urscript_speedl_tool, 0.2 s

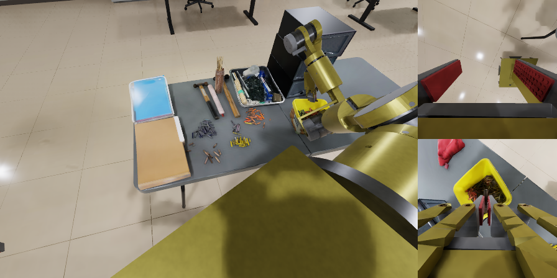R 504 597 667, 43 90 3, -53 28 -80, 6. L -597 572 17, 0 100 -1, 82 0 58, 83. Base. Head -35 54. Camera 824, 0 81 58, 100 0 0

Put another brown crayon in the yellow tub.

speedl(in_tool([-0.038, -0.054, 0.281, -0.24, -0.11, 0.51]), a=5) # right
rq_move(255) # right
speedl(in_tool([0.000, 0.000, 0.000, 0.00, 0.00, 0.00]), a=5) # left
rq_move(0) # left
set_base([0.000, 0.000, 0.00])
set_head([0.00, 0.00])
